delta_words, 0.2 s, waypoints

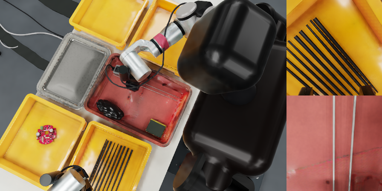R -33 1061 310, -1 100 0, 39 0 92, 44. L -233 950 -121, 0 100 0, -52 0 86, 44. Camera 1104, 0 97 22, 100 0 0

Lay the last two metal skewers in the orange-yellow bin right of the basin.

R right 1 down 6 away 1 tipaway 0 open 1 L right 0 open 1
